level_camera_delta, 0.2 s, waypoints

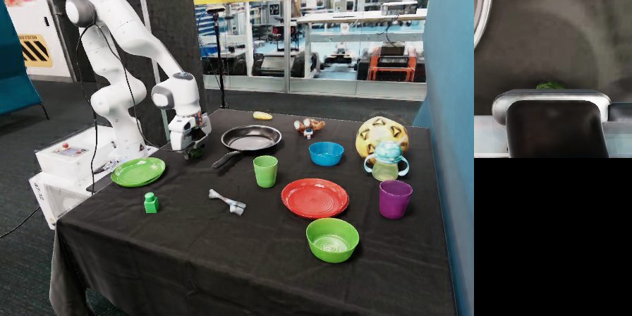R -198 518 1064, 0 100 0, -48 0 -88, 81. Camera 554, -4 47 88, 100 7 0

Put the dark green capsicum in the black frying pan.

R501510500500500500500
